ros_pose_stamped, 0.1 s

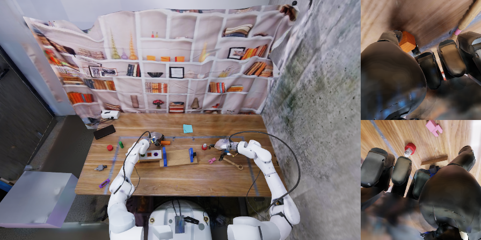R 513 -242 187, -17 30 -94, -87 -50 0, 91, tips 31 -116 241, 30 -226 240, 36 -146 143, 59 -145 137, 72 -151 119. L 709 143 12, 0 -26 -97, 100 -5 1, 18, tips -41 160 222, -42 192 222, -21 159 126, 2 160 127, 18 171 111. Camera -65 37 1289, 62 -3 -78, -2 -100 2
right_pose: {position: {x: 0.5133, y: -0.2424, z: 0.1873}, orientation: {x: -0.853, y: 0.492, z: 0.151, w: 0.089}}
right_gripper: {position: 0.0906}
right_thumb: {thumb_x: 0.0315, thumb_y: -0.1157, thumb_z: 0.2414}
right_index: {index_x: 0.0303, index_y: -0.2257, index_z: 0.2401}
right_middle: {middle_x: 0.0360, middle_y: -0.1458, middle_z: 0.1429}
right_ring: {ring_x: 0.0594, ring_y: -0.1454, ring_z: 0.1375}
right_little: {little_x: 0.0718, little_y: -0.1511, little_z: 0.1186}
left_pose: {position: {x: 0.7091, y: 0.1431, z: 0.0118}, orientation: {x: 0.718, y: 0.684, z: -0.092, w: 0.095}}
left_gripper: {position: 0.0182}
left_thumb: {thumb_x: -0.0408, thumb_y: 0.1596, thumb_z: 0.2217}
left_index: {index_x: -0.0424, index_y: 0.1922, index_z: 0.2218}
left_middle: {middle_x: -0.0207, middle_y: 0.1595, middle_z: 0.1264}
left_ring: {ring_x: 0.0018, ring_y: 0.1600, ring_z: 0.1266}
left_little: {little_x: 0.0181, little_y: 0.1714, little_z: 0.1111}

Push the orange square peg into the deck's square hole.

right_gripper: {position: 0.0917}
right_thumb: {thumb_x: 0.0316, thumb_y: -0.1163, thumb_z: 0.2416}
right_index: {index_x: 0.0305, index_y: -0.2252, index_z: 0.2402}
right_middle: {middle_x: 0.0359, middle_y: -0.1459, middle_z: 0.1427}
left_pose: {position: {x: 0.7097, y: 0.1437, z: 0.0137}, orientation: {x: 0.718, y: 0.684, z: -0.091, w: 0.096}}
left_gripper: {position: 0.0000}
left_thumb: {thumb_x: -0.0411, thumb_y: 0.1589, thumb_z: 0.2220}
